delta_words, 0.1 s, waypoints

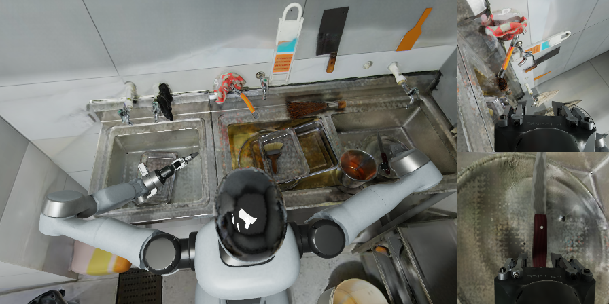R 793 1223 664, 29 86 42, 95 -32 1, 40. L -162 971 598, 85 -19 50, 8 -88 -47, 44. Camera 1263, -2 85 53, 100 2 0

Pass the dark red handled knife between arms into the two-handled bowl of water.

R left 1 down 1 near 1 tipaway 0 open 2 L up 1 away 1 tipleft 1 open 1
